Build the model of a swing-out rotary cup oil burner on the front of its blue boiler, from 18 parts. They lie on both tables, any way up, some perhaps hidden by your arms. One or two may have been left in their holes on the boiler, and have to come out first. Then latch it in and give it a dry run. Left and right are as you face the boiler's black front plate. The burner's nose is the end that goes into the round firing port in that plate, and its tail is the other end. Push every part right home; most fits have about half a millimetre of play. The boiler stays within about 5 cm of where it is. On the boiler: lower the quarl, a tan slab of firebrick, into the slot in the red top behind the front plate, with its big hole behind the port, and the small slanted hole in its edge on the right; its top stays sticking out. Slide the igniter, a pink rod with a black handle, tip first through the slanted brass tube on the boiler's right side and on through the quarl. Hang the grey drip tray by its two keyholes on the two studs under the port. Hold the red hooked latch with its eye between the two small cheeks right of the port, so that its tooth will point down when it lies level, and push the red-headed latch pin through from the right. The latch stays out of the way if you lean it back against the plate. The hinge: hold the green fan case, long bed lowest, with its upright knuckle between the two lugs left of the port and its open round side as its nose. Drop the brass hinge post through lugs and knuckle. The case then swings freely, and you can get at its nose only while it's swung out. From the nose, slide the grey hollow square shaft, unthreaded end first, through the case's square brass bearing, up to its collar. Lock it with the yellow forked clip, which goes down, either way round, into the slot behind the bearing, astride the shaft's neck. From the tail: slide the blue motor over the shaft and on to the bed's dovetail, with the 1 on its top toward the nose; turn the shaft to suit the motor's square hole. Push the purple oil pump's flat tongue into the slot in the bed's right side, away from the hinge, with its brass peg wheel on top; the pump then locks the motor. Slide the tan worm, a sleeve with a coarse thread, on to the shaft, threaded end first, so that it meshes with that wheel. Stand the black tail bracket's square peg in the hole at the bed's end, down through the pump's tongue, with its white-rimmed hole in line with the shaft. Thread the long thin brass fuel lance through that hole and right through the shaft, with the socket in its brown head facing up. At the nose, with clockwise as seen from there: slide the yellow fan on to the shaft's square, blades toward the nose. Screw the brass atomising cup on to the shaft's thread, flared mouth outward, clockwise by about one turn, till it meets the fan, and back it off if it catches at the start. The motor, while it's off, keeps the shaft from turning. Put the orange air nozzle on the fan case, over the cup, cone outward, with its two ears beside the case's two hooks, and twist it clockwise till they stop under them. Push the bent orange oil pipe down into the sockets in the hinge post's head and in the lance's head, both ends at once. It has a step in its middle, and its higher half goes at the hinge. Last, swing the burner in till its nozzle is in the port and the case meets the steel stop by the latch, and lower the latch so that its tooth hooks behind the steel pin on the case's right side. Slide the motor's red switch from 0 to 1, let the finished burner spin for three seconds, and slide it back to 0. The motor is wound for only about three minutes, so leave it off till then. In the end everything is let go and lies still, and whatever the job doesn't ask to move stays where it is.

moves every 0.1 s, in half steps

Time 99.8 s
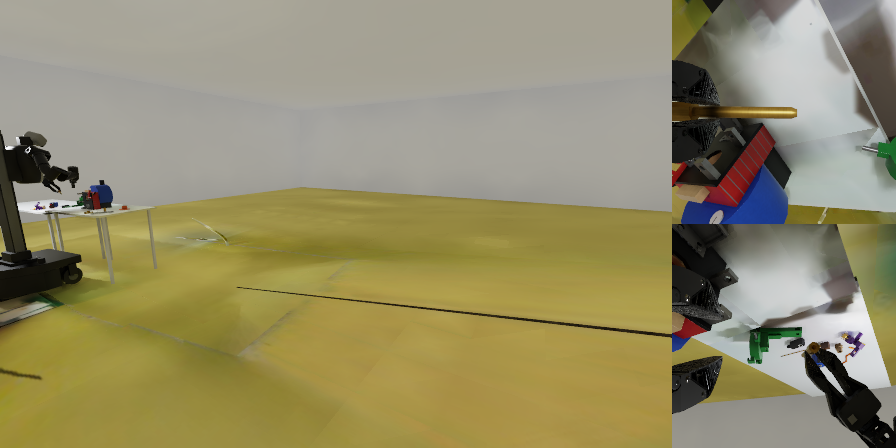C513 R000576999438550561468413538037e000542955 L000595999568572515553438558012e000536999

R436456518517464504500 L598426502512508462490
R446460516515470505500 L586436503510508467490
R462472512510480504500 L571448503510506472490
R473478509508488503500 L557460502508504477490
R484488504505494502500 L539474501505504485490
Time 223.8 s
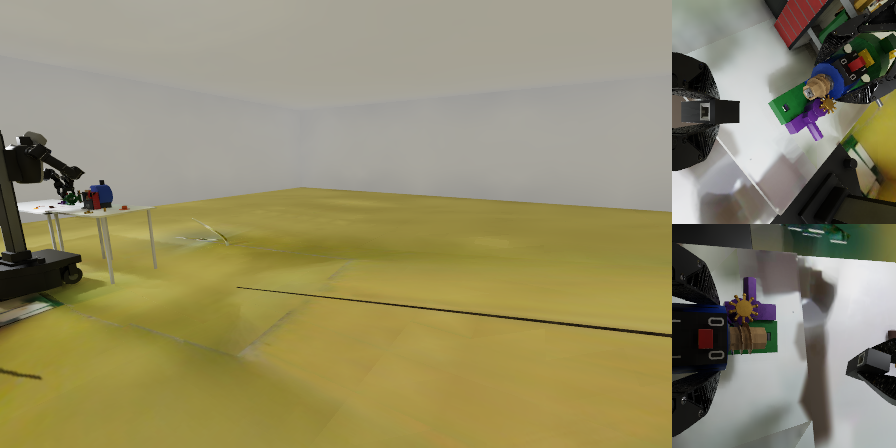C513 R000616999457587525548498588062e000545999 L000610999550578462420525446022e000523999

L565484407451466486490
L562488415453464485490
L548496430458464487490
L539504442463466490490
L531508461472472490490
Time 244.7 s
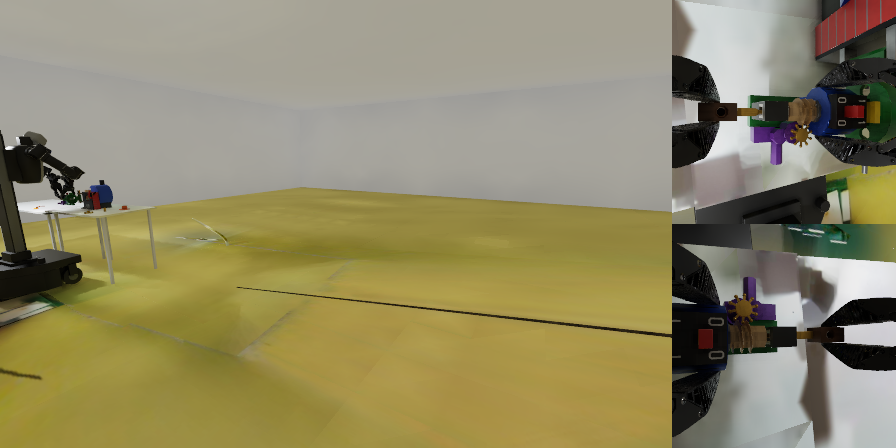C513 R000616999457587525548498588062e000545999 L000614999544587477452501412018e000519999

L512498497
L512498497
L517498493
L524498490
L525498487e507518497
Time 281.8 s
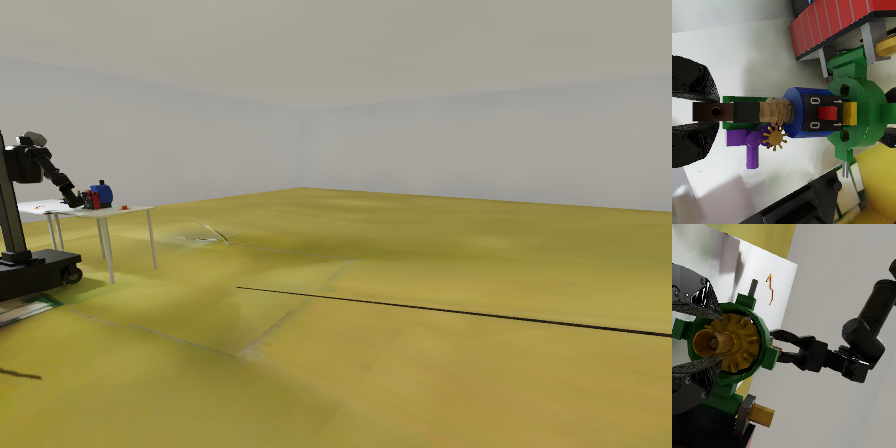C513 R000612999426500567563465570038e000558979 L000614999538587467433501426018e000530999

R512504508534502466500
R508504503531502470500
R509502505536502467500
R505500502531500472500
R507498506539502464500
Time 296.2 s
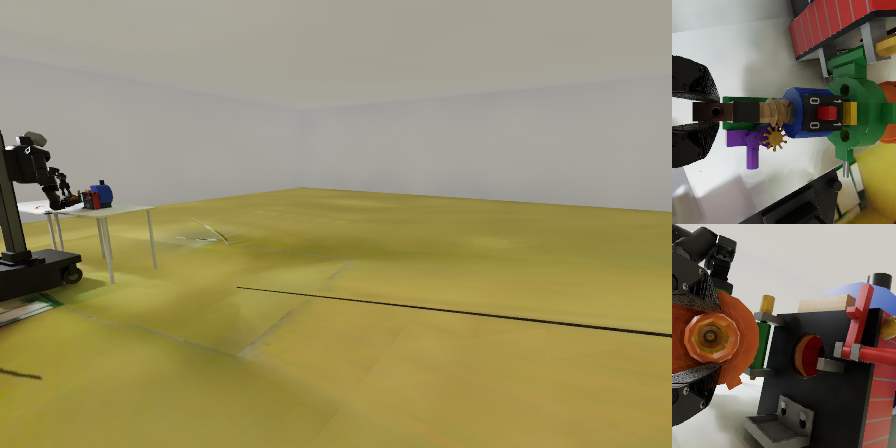C513 R000612999468491594515598515051e000556953 L000614999538587467432501426018e000530999

R493498505
hold
hold
R492500506
R488498512
R486498513
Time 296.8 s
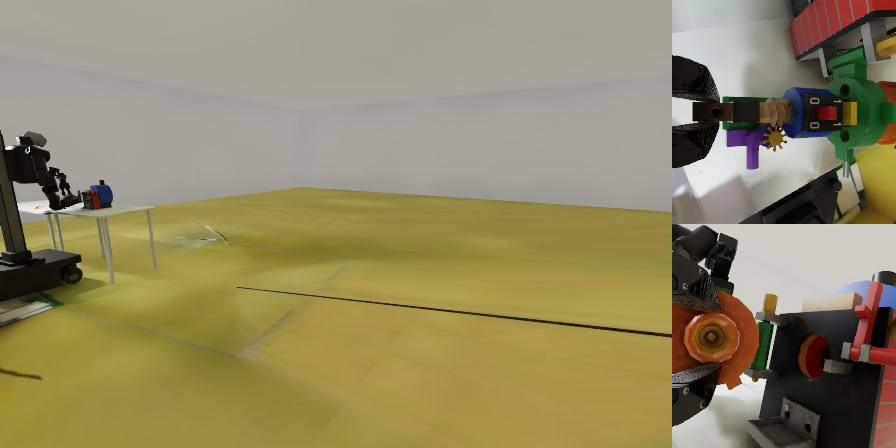C513 R000612999468491594516598515051e000557954 L000614999538587467432501426018e000530999

R491498508
R492498506
R493500505
R494500507
R494500507
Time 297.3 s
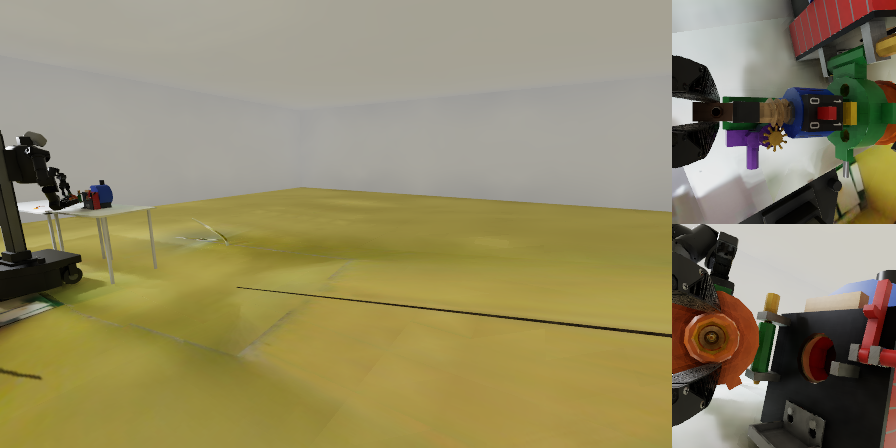C513 R000612999468491594515598515051e000558955 L000614999538587467432501426018e000530999

R492498506
R493498505
R493500505
R497498503
hold
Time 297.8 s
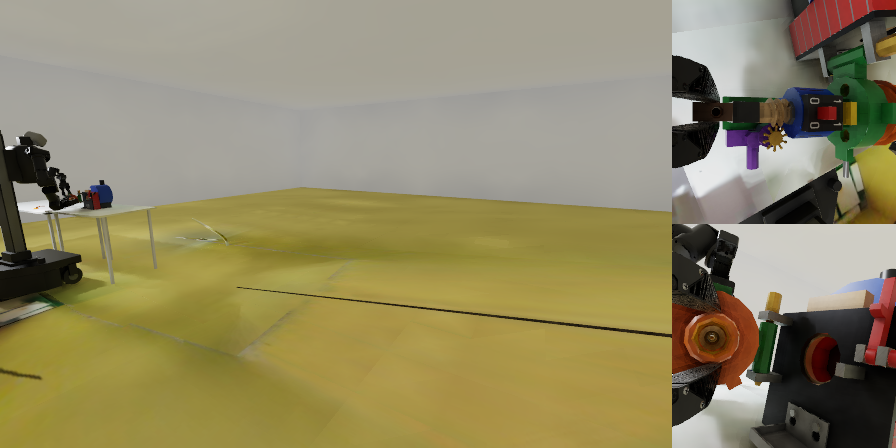C513 R000612999468491594515598515051e000559956 L000614999538587467432501426018e000530999

hold
hold
R489500509500498500508
R479500517
R479498517
R484500513
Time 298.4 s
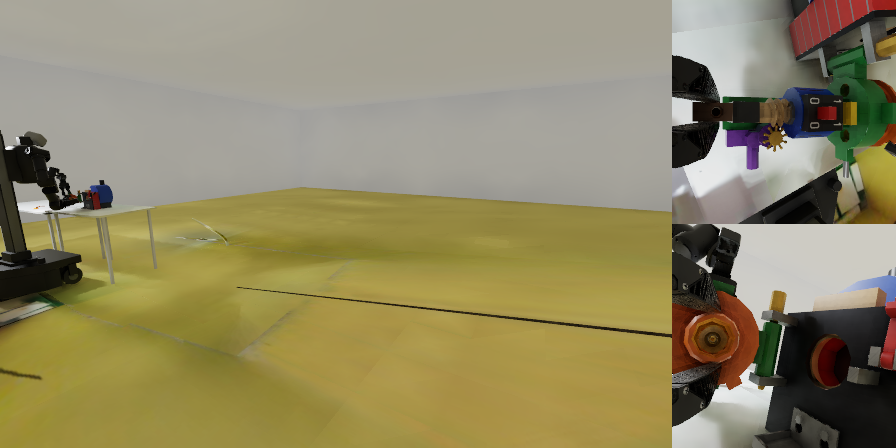C513 R000612999468491594515598515051e000560957 L000614999538587467432501426018e000530999

R488502512
R489500511
R491500508
R492502506
R492502506
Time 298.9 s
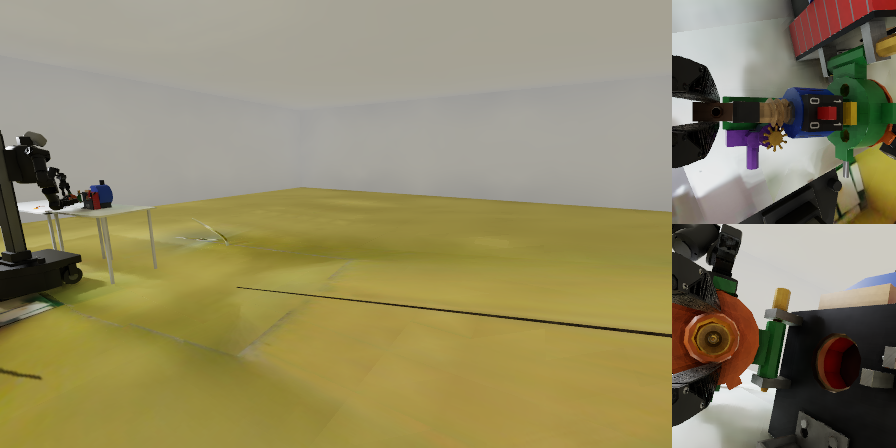C513 R000612999468491594515598515051e000561958 L000614999538587467432501426018e000530999

R494500507
R494500507
R492500506
R493500505
R493500505
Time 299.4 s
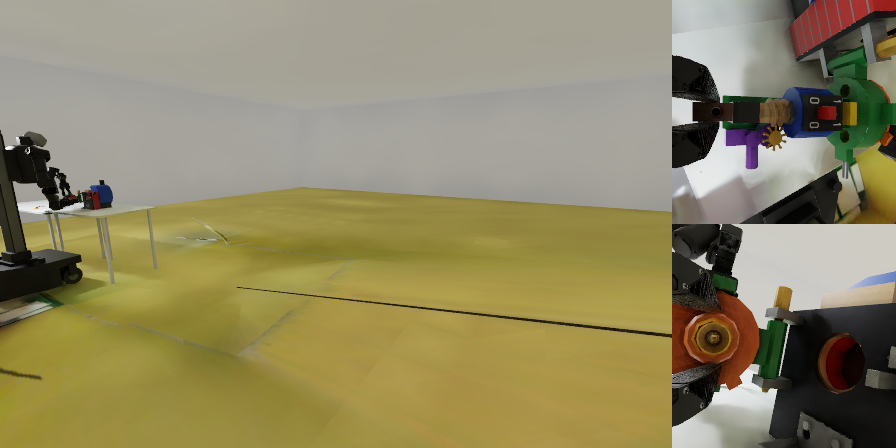C513 R000612999468491594516598515051e000562959 L000614999538587467433502426018e000530999

R493500505
R495500504
R495500504
R495500504
R495500504
R495500504
R495500504
R495500504
R495500504
R495500504
R495500504
R495500504
R495500504
R495500504491500508490
R497500503481500517490
R496502502476500521490
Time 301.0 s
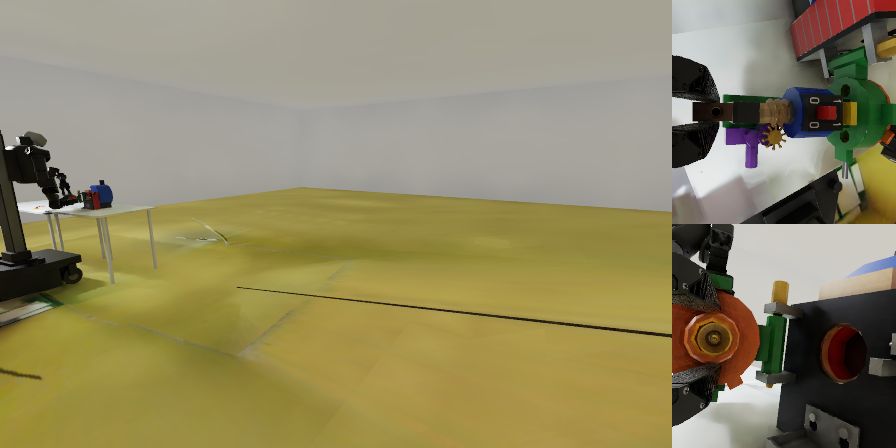C513 R000612999468495595510599509051e000561958 L000614999538587467433501426018e000530999

R496502502476500521490
R500500500500500500490
R500500500500500500490
R499494503496500506490
R498490501
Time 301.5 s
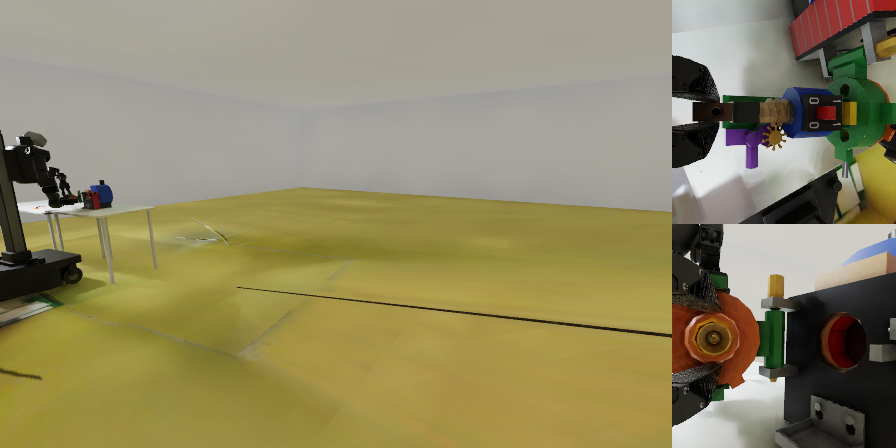C513 R000612999468500595504600502051e000559956 L000614999538587467433501426018e000530999

R498492501
R499494503
R499494503
R499492503
R499494503
R499494503
R498492501
R499492503
R499494503500500500514
R499494503500500500506
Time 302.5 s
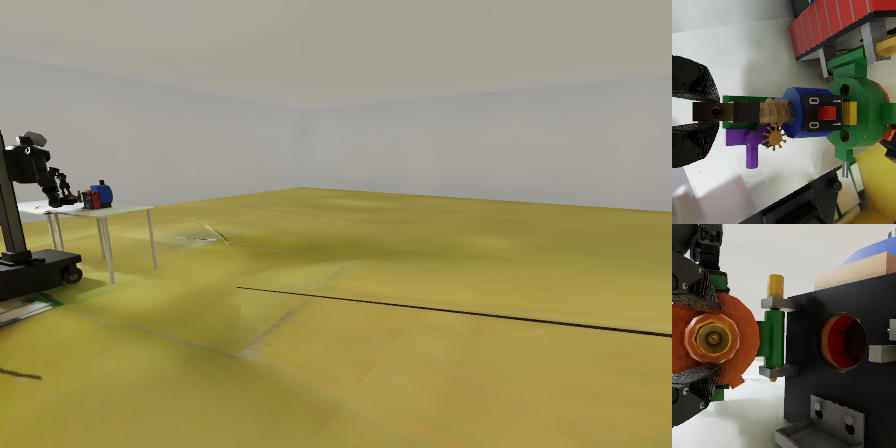C513 R000612999468500595504600501054e000559956 L000614999538587467433501426018e000530999

R498494501
hold
hold
hold
R500498500501500502460
R500498500501500502460
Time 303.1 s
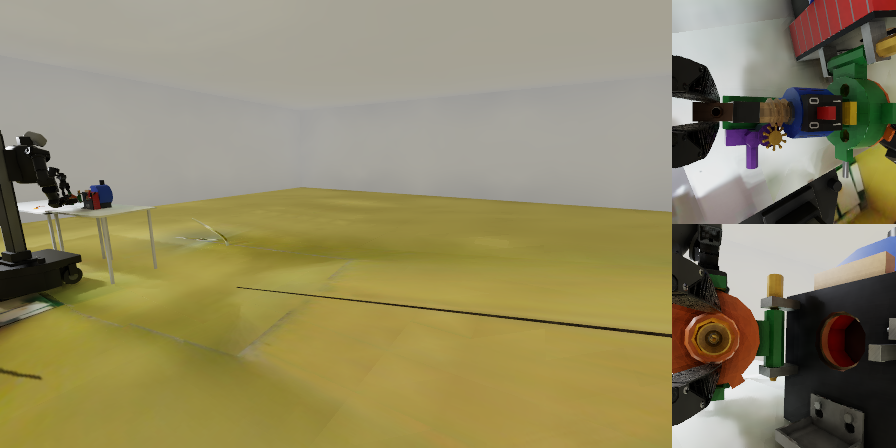C513 R000612999469501595504600501050e000559956 L000614999538587467433501426018e000530999

R499494503503500501460
R499494503503500501460
R499494503503500501460
R497494503
R497494503
R499494503
R499494503
R499494503
R498494501
R499494503
R499494503
R498494501
R498494501
R499494503
R499494503
R498494501
R497494503491500508490
R495494504481500517490
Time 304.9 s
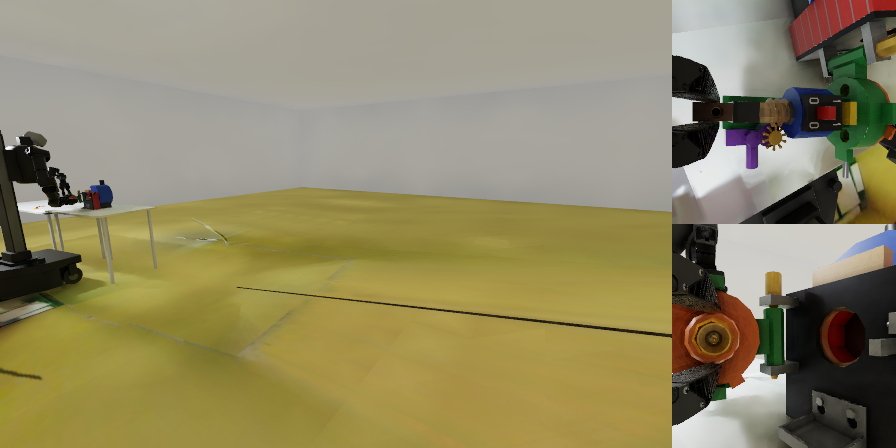C513 R000613999469502595502600498050e000559956 L000614999538587467433501426018e000530999

R497494503480500519490
R497494503481500521490
R497494503481500521490
R497494503480500519490
R497494503480500519490
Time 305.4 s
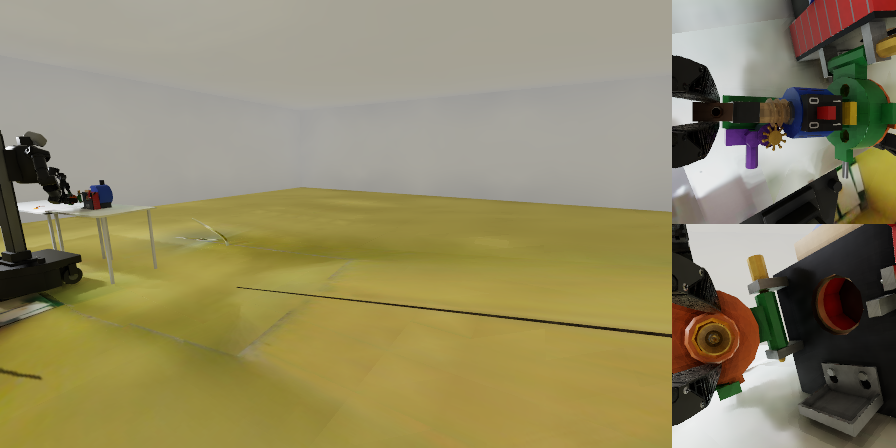C513 R000613999468517593482596477050e000555953 L000614999538587467433501426018e000530999

R496494502480500519490
R496494502480500519490
R497494503480500519490e501494491
R497492503488500514490e494498492
R497492503498500505490
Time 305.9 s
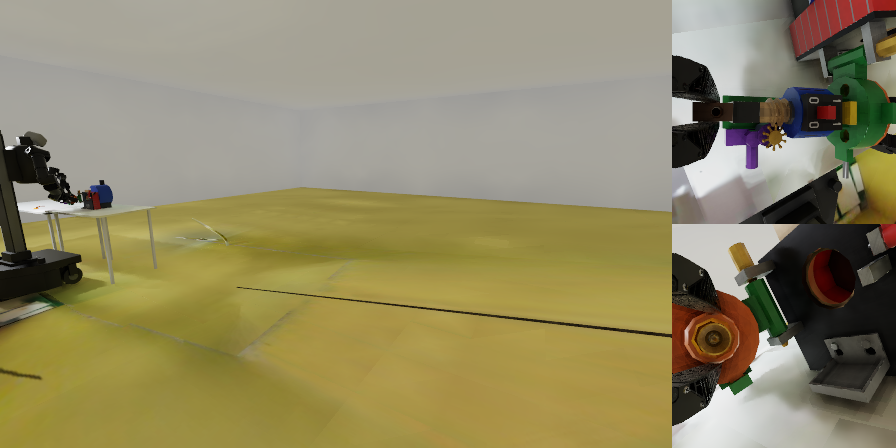C513 R000613999465526590470588462050e000554952 L000614999538587467433501426018e000530999

R497492503
R497492503
R497492503
R497494503
R497494503
R496494502
R496494502
R497494503
R497494503
R496494502
R496494502
R497494503 L500500500500500500514
R497494503 L500500500500500500512
R496494502 L498500501500500500510
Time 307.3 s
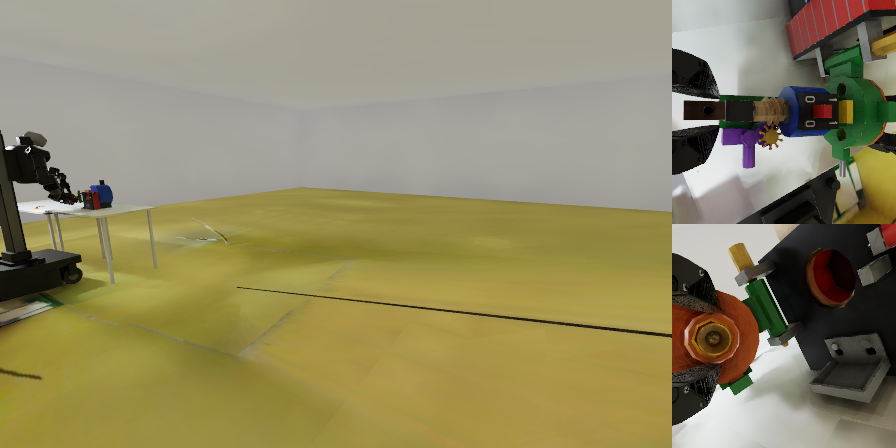C513 R000613999465526590470588462050e000554952 L000614999538586467432501427026e000530999

R496494502 L495500504
R497494503 L495502504
R497494503 L496502506
R496494502 L495502504
R496494502 L495502504
R497494503 L495502504
R497494503 L485478515
R496494502 L473454524
R496494502 L473438533
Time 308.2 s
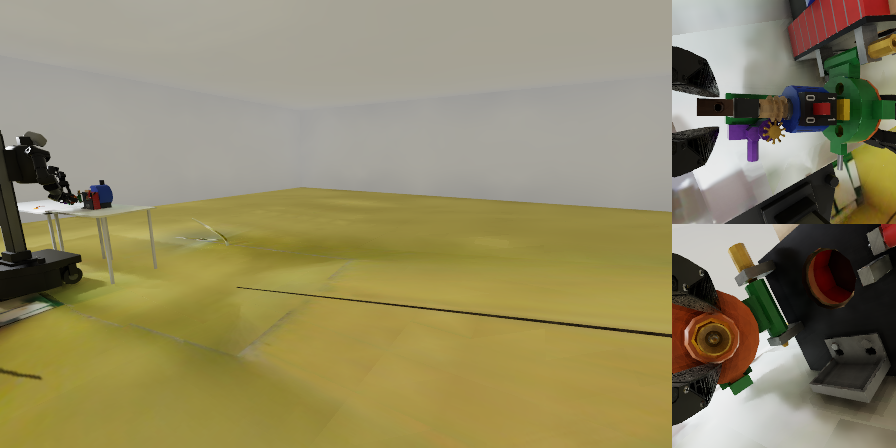C513 R000613999465526590470588462050e000554952 L000608999538586466432500427029e000527999

R497494503 L474438531
R497494503 L469452528502480504500
R496494502 L462466527500460504500
R496494502 L434490524499448507507
R497494503 L412508524497444508507
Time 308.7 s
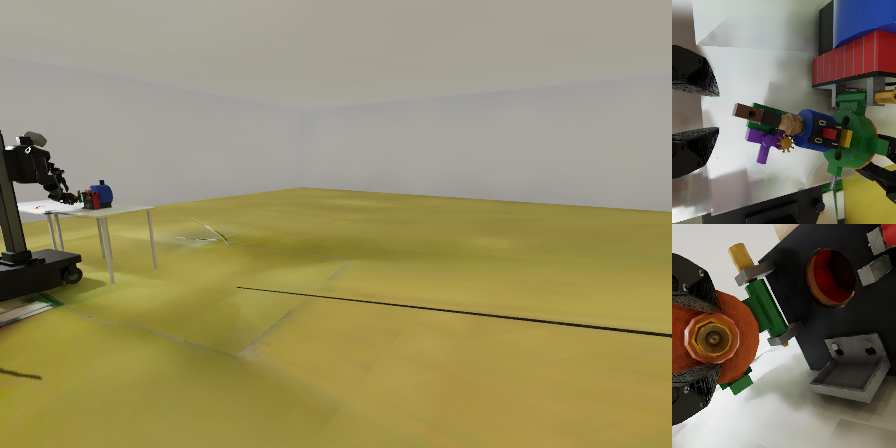C513 R000613999465526590470588462050e000554952 L000601999544587477457498410033e000518999

R497494503 L395524523496442510505
R496494502 L386534524496442510500
R496494502 L381540522496442510500
R499494503 L379542523496442510500
R497494503 L378544524496442510500
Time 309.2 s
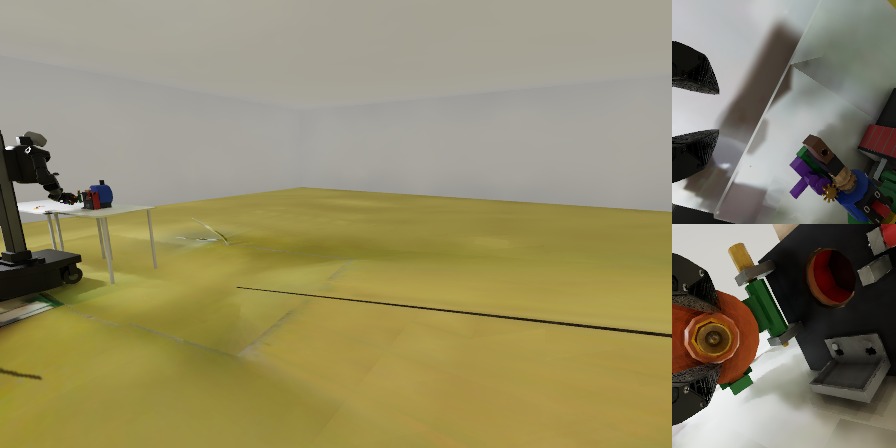C513 R000613999465526590469588462050e000554952 L000609999546589498510493401036e000505999

R496494502 L375546522496440510500
R496494502 L375542522494440511500
R497494503 L379538521493440509500
R499494503 L382536524496440510500
R498494501 L381536522496442510500
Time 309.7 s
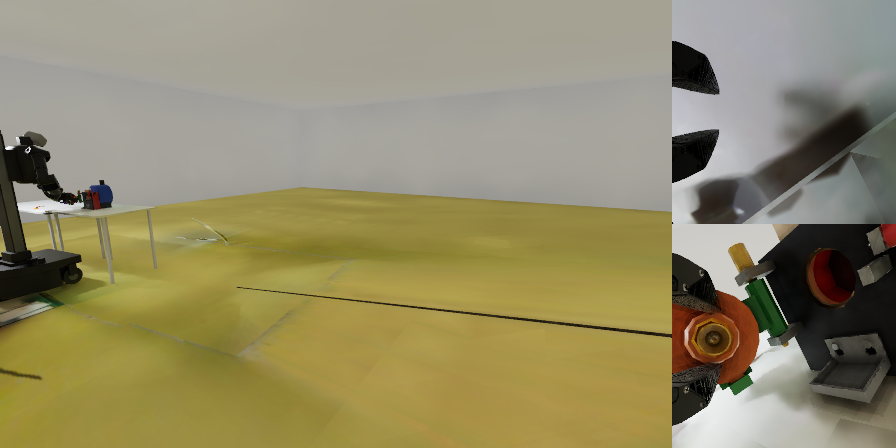C513 R000613999465526590469588462050e000554952 L000618999537592515557491418036e000499999

R496494502 L386532522495442509500
R497494503 L384530523496440510500
R497494503 L386528522496440510500
R496494502 L389530521493440509500
R498494501 L390530523495442509500
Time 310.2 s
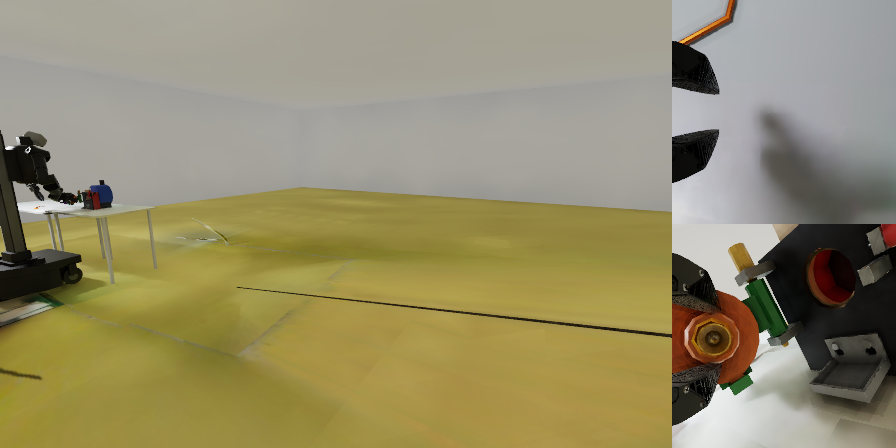C513 R000613999465526590469588462050e000554952 L000626999518595526592493461036e000501999

R499494503 L394528525497442508500
R497494503 L399524523497446508500
R497494503 L408522519497450508500
R499494503 L428514520498458505500
R498494501 L442510518497466503500
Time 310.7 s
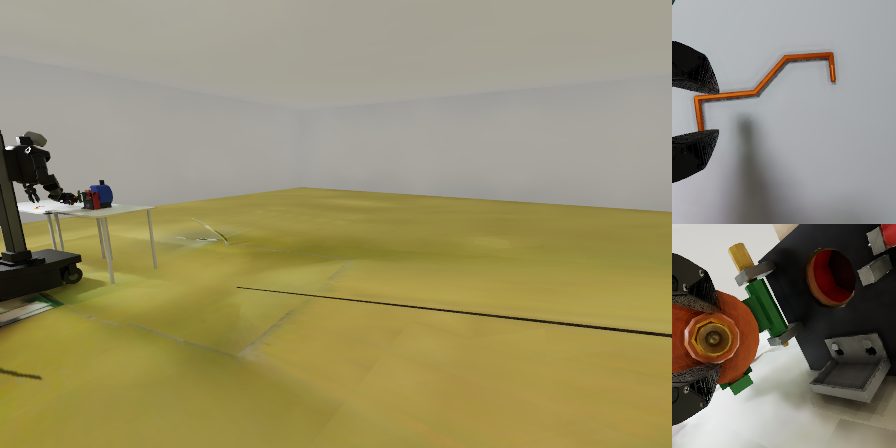C513 R000613999465526590469588462050e000554952 L000633999499597526600499509036e000509999

R496494502 L459506515499478503500e510534502
R497494503 L471504514501486502500e506526500
R499494503 L486500508503492501500
R498494501 L493498503
R496494502 L496498502
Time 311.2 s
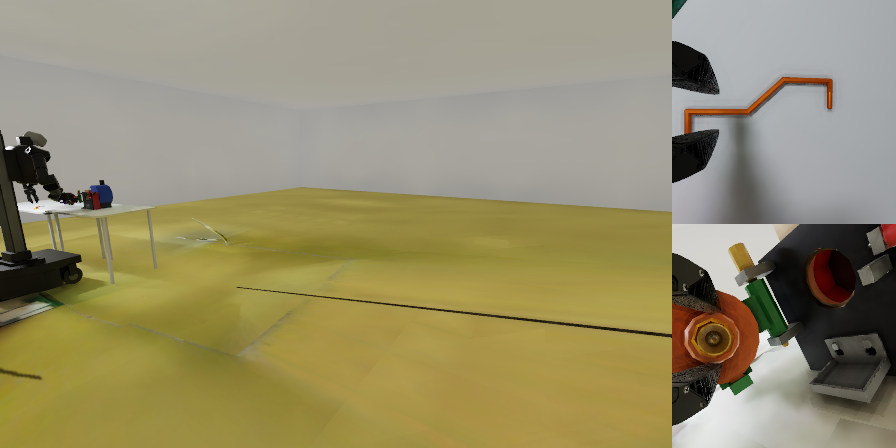C513 R000613999465526590469587462050e000554952 L000634999495596526598500518036e000514999

R497494503 L496498502
R499494503 L497496503
R498494501 L497496503
R496494502 L497496503
R497494503 L497496503
R499494503 L497496503
R498494501 L496498502
R496494502
R497494503
R499494503
R498494501 L497524508
R496494502 L495550515498498501500
R497494503 L504558516
R499494503 L507550517
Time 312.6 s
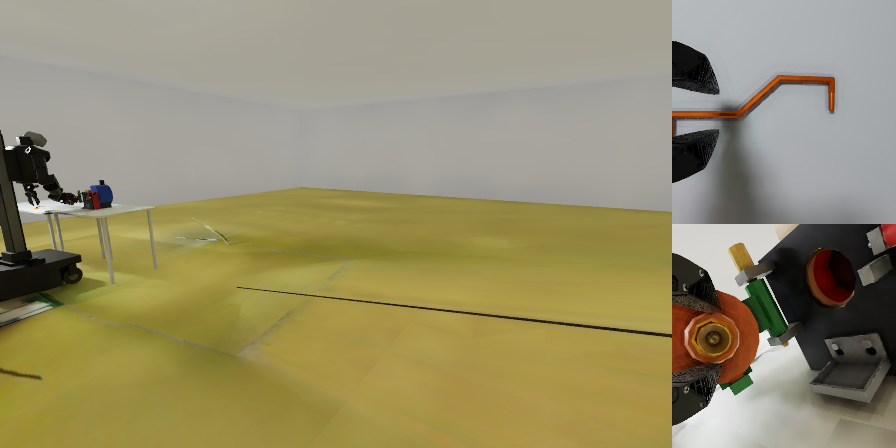C513 R000613999465526590469587462050e000554952 L000641999495597525598501518036e000522999

R498494501 L503536512
R496494502 L503528507
R497494503 L502516504
R499494503 L501510502
R499494503 L501506502500500500465
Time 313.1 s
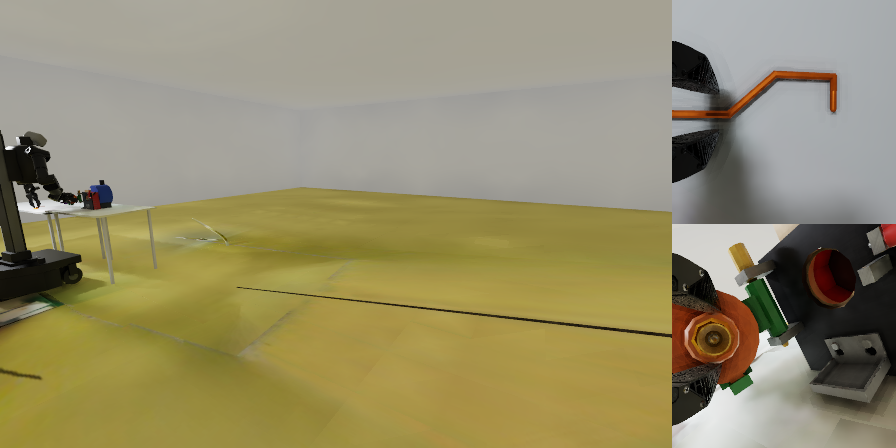C513 R000613999465526590469587462050e000554952 L000647999495597525598500519036e000528999

R496494502 L502504499500500500465
R496494502 L504502498500500500475
R499494503 L503502497500500500494
R499494503 L503502497499502498494
R497494503 L502502499499502498494
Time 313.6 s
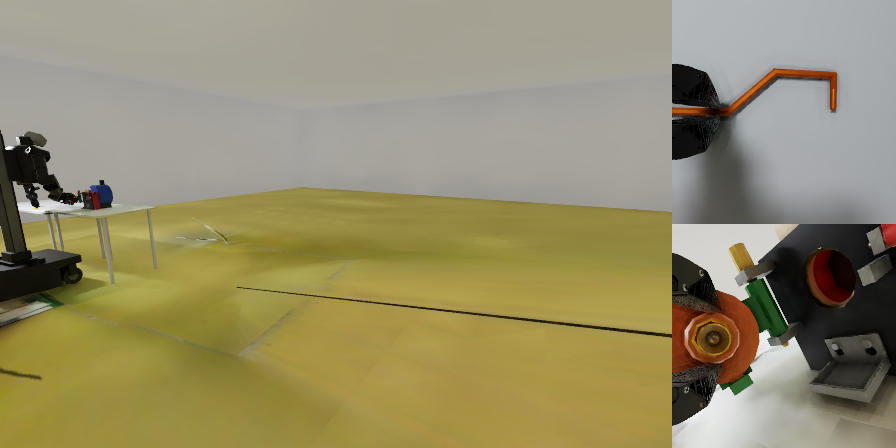C513 R000613999465526590469587462050e000554952 L000647999495597526598500519008e000528999

R497494503 L501494497
R498494501 L505488496
R498494501 L506472493
R497494503 L507460491
R497494503 L505454491
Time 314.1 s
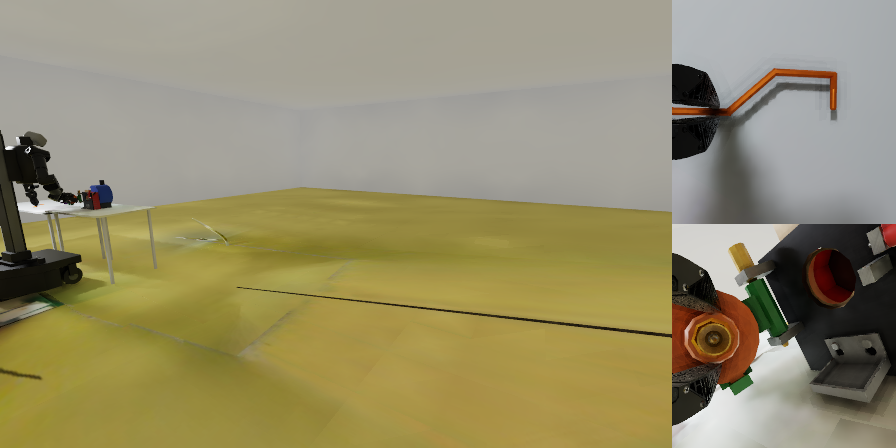C513 R000613999465526590469587462050e000554952 L000641999495597525598500519008e000522999

R499494503 L506454489
R499494503 L508454488
R496494502 L506456489
R496494502 L504474494
R499494503 L501492497
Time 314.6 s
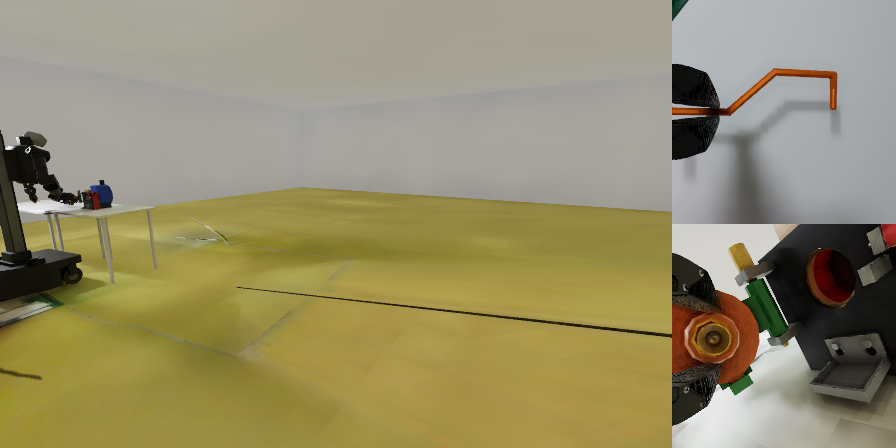C513 R000613999465526590469587462050e000554952 L000631999495597526598500519008e000512999

R499494503 L503502497
R496494502 L504502498
R497494503 L504500498
R499494503
R498494501
R499494503
R497494503
R496494502
R499494503
R499494503
R498494501
R499494503 L512496497504504505494
R497494503 L526492494508508508494
R499494503 L546490481509516511494
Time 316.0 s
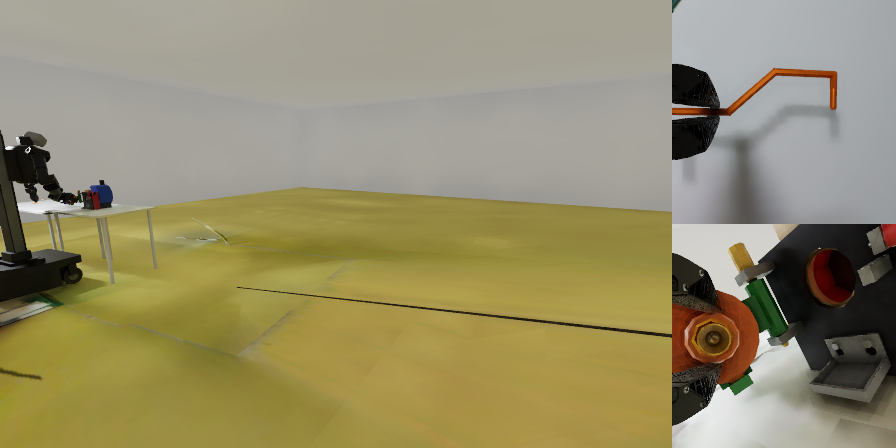C513 R000613999465526590469587462050e000554952 L000630999492595531599503515008e000508999

R499494503 L559486475514520513494
R496494502 L587480463520530517494
R499494503 L605474456525536524494
R499494503 L620472449526538526494
R496494502 L622472450525538524493
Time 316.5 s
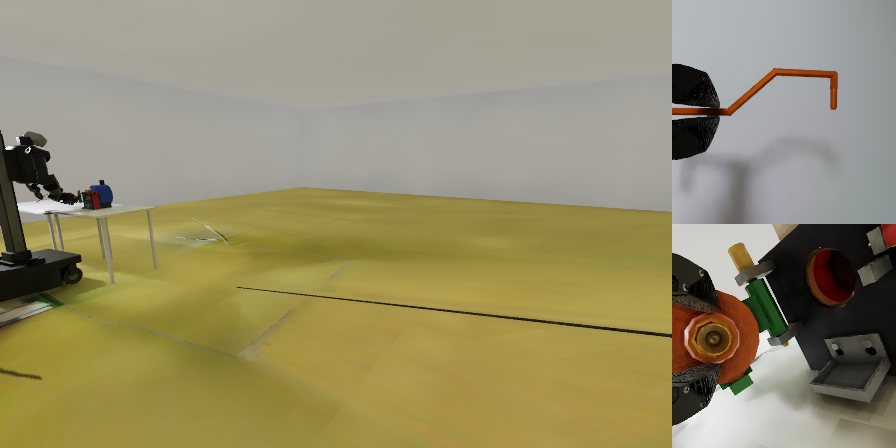C513 R000613999465526590469587462050e000554952 L000622999485583553597522494008e000496999

R499494503 L622472455527538523494
R499494503 L621472458530538524493
R498494501 L621474458529538522494
R497494503 L619472458527536523493
R497494503 L618470461527536523493
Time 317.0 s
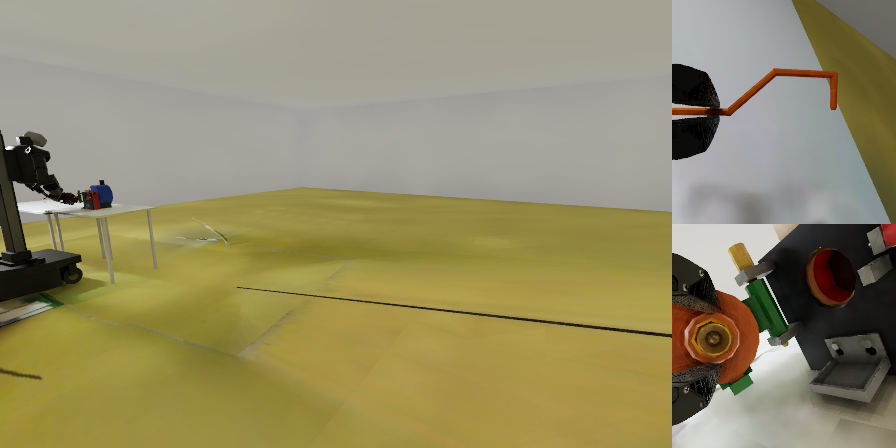C513 R000613999465526590469587462050e000554952 L000612999491558581580553471008e000508999

R498494501 L622468464529536522493
R499494503 L619466463529534522493
R499494503 L622464464526534521493
R498494501 L620460466526534521493e521582474
R498494501 L619456467528534521494e526582469
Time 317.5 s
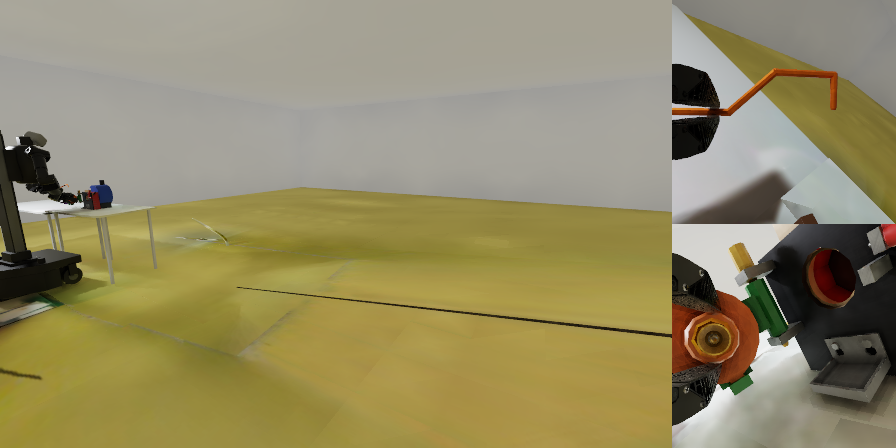C513 R000613999465526590469587462050e000554952 L000601999509533594553578467008e000527999

R497494503 L612456466526530520493
R499494503 L614456467526530520493
R499494503 L617454468526532520493
R499494503 L615454464526532520493e548562495
R499494503 L617454464526532521493e554556505
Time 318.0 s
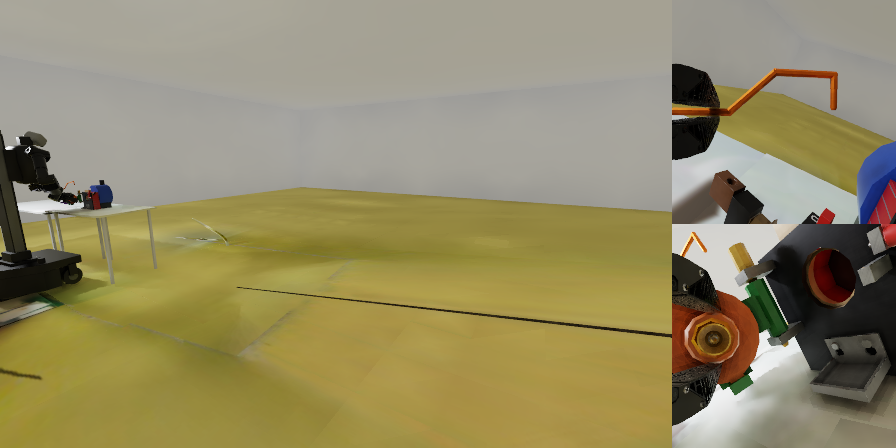C513 R000613999465526590469587462050e000554952 L000589999531513594527594478008e000543999

R498494501 L616460462526532521493
R498494501 L606470468526534521493
R499496503 L592486472527534523493
R499496503 L559508481524528520493
R498494501 L534522488520524517493
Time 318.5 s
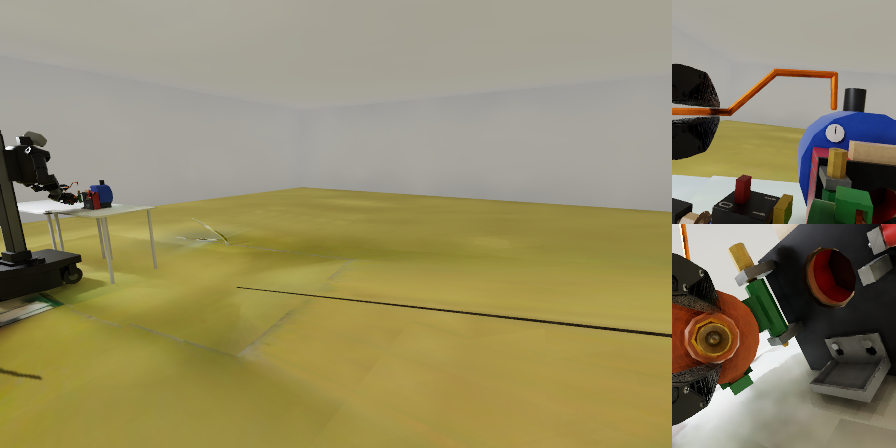C513 R000613999465526590469587462050e000554952 L000585999554501584505600496008e000548999

R498494501 L513534495511514511493
R499496503 L504536498503504503493
R499496503 L501520502
R498494501 L501508502
R498494501
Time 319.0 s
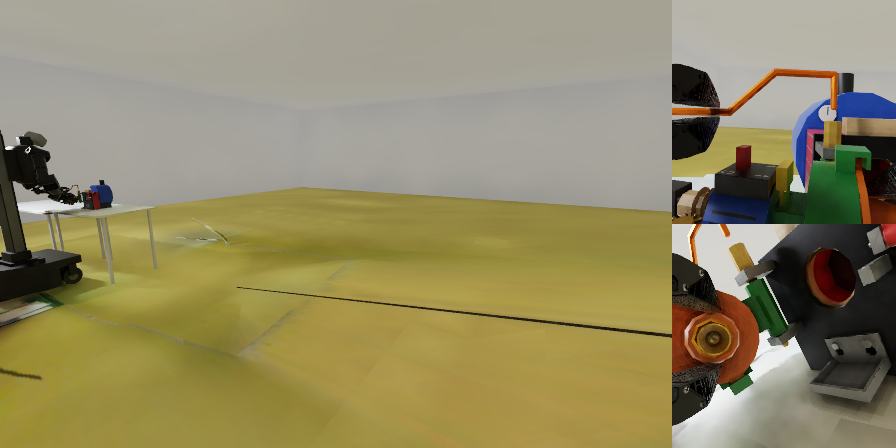C513 R000613999465526590469587462050e000554952 L000590999558500582502600498008e000548999

R499496503
R499496503
R498494501
R498494501
R499496503
R499496503
R498494501
R498494501
R499496503
R499496503
R498494501 L499510503
R498494501 L500518504501502502493
R499496503 L497516503
R499496503 L498510501
R498494501 L500508500
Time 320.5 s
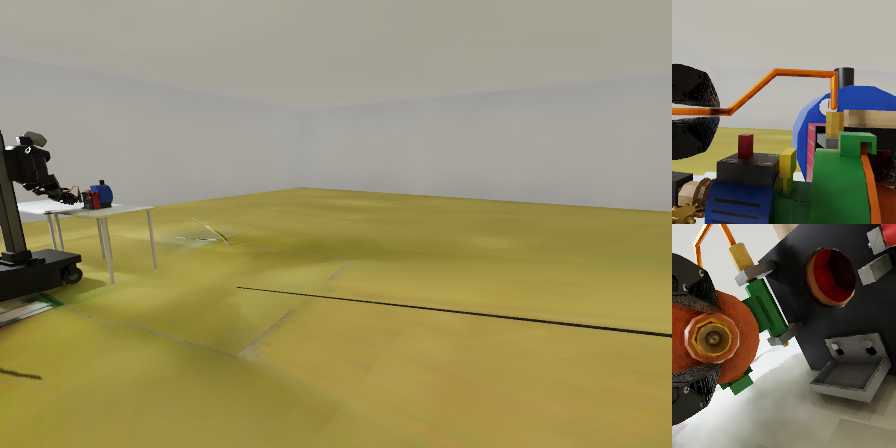C513 R000613999465526590469587462050e000554952 L000593999558500581502600499008e000548999

R498494501 L500510500
R499496503 L500510500
R499496503 L500510500
R498494501 L500510500
R498494501 L499512498
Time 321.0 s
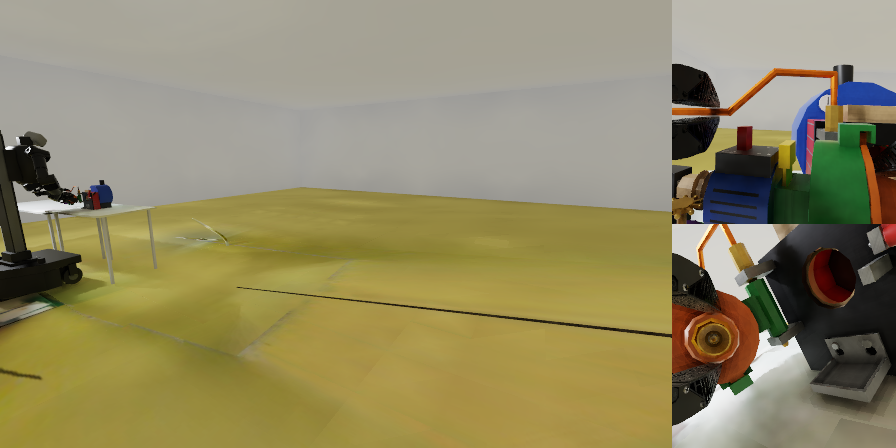C513 R000613999465526590469587462050e000554952 L000595999558499581502600499008e000549999

R499496503 L497512499
R499496503 L498510501
R498494501 L498508501
R498494501 L498504501
R499496503
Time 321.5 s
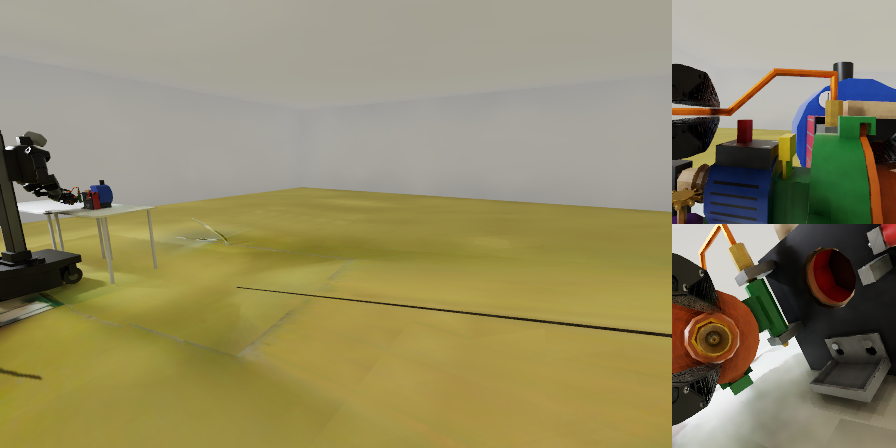C513 R000613999465526590469587462050e000554952 L000596999558500581502600499008e000549999

R499496503
R498494501
R498494501
R499496503
R499496503
R498494501
R498494501
R499496503
R499496503
R498494501
R498494501
R499496503 L500508500500500500508
R499496503 L500514500
R498494501 L500516500
R498494501 L500516500
R499496503 L500516500
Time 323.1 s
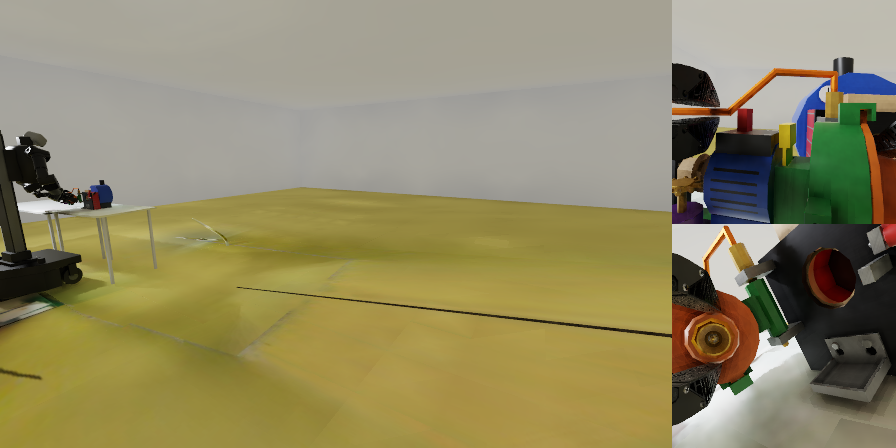C513 R000613999465526590469587462050e000554952 L000599999558499581502600499008e000550999

R499496503 L499512498
R498494501 L499510498
R498496501 L499510498
R499496503 L498510496
R499496503 L498510496
R498496501 L498510496
R498496501 L498510496
R499496503 L498510496
R499494503 L499510498
R498496501 L499508498
R498496501 L498508496
R499496503 L498510496
R499496503 L498510496
R498496501 L498508496
R498494501501500502514 L499504498498500501490
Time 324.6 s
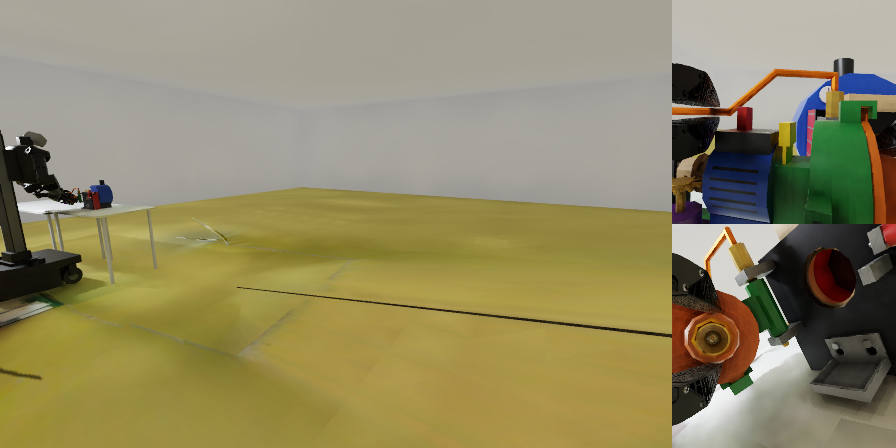C513 R000613999465526590469587462050e000554952 L000599999558498581503600500008e000550999

R499496503501500502512 L500500500500500500493
R499496503500500500510 L500502500500500500514
L499502498500500500513
R501504497 L499502498500500500510
R501504497 L502496499
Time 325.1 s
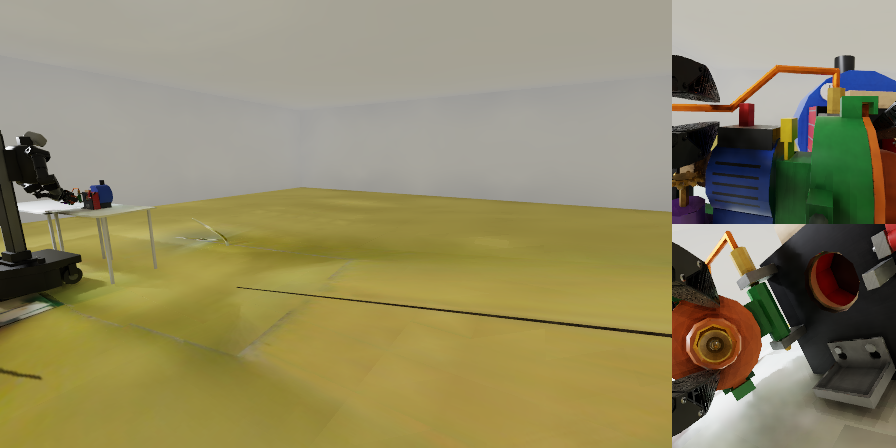C513 R000612999464526590469587463061e000554952 L000600999558499581502600500019e000550999

R501504497 L502496499
R501504497 L504496498
R501504497 L504494498
R501504497 L504494498
R501504497 L504494498
R509498479 L488496477
R517492458 L472496455
R522490449 L466498440
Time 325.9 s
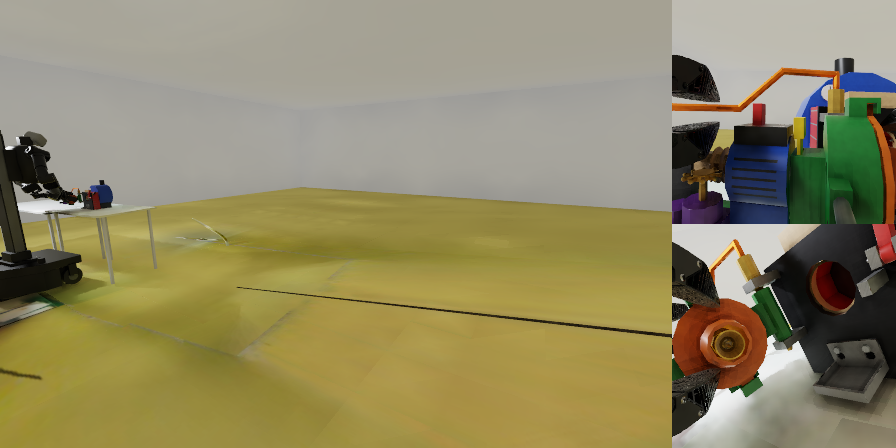C513 R000610999464525590469588463061e000550949 L000600999558499582502600500019e000549999

R521492448 L465496439
R525486452495494483500 L480488463482506510500
R531480456492486465500 L494478485467510518500
R559466455492480456467 L517450519462512518487
R582466448491476454467 L530446540458512520487
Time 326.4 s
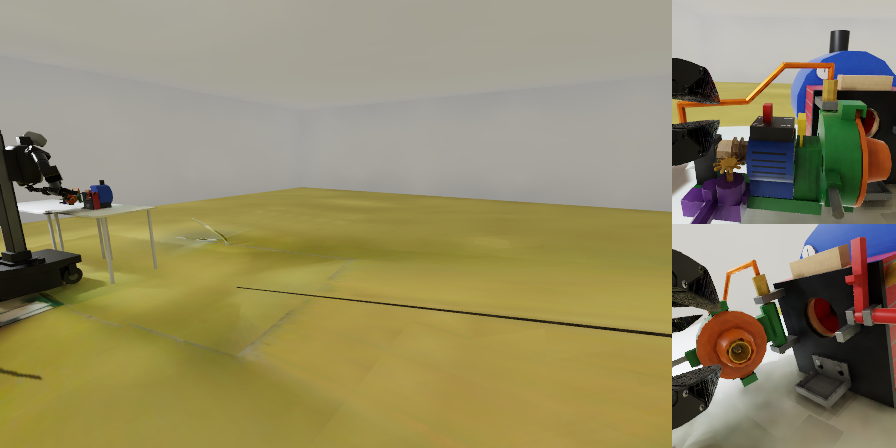C513 R000603999463538585496590458046e000531947 L000599999560530574485595474011e000538999

R602472455490472456474 L540438559462512518492e483410562
R607480461490472461490e605328584 L545436566466512517500e488414549
R610480482489470459500e590310636 L546438572468510516500
R603478491485468459500 L549436579469510515500
R575468514482468453500 L548440584470510517500
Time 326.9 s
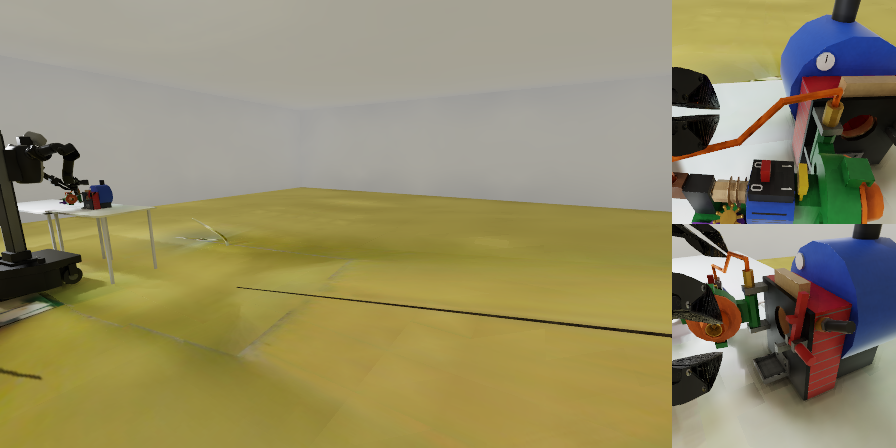C513 R000596999460561569539579453028e000487973 L000591999556567549462573443003e000518999

R562462528482472447500 L546446587468510518500
R533454547482476447500 L543462582463510520500
R518454558479482446500 L537474578460512523500
R499454565481484449500e480454565 L526500561456512525500
R494458568479486450500e475466584 L515520550455512528500
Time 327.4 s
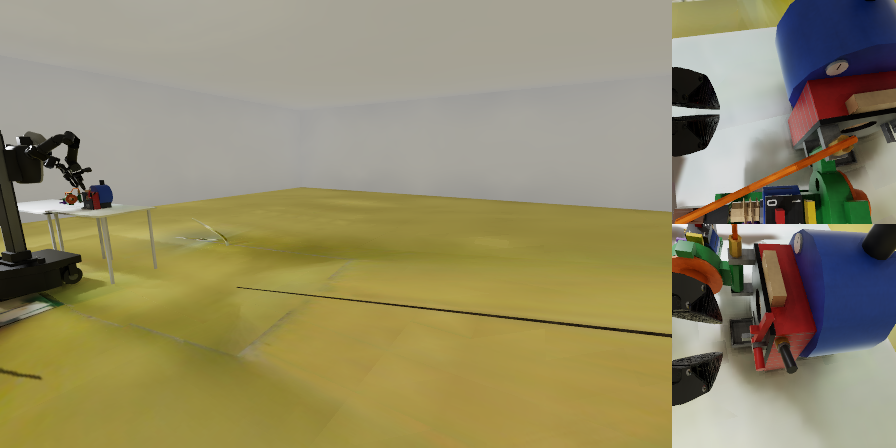C513 R000587999486587547577539450028e000465993 L000589999540591508441532426003e000509999

R488468564479490457500 L503546527453512528500
R485474563480490458500 L493562514453512528500e590530529
R493484551483492466500 L480584493453512528500e593548519
R495486544486492473500e468498568 L478596483455510528500
R503492527490498481500e488514538 L477594477460508523500
